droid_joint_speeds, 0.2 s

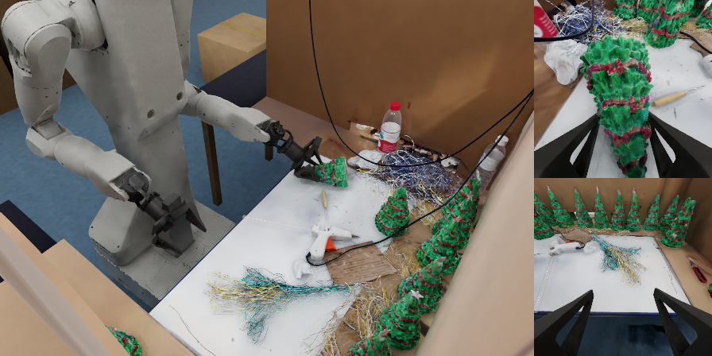R joints 31 -3 -3 125 -3 -27 1, 443 -244 112, 92 1 -39, 1 -100 1, 90. L joints -11 2 -2 -106 14 38 -23, 554 256 33, 79 22 -58, 27 -96 0, 67. Torso joints -275. Base. Camera 960 -625 930, -42 59 -70, 82 58 0

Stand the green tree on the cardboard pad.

[0.00, 0.00, 0.00, 0.00, 0.00, 0.00, 0.00, 0.01, 0.00, 0.00, 0.00, -0.03, 0.00, 0.05, 0.00, 0.31, 0.000, 0.000, 0.000, 0.00]
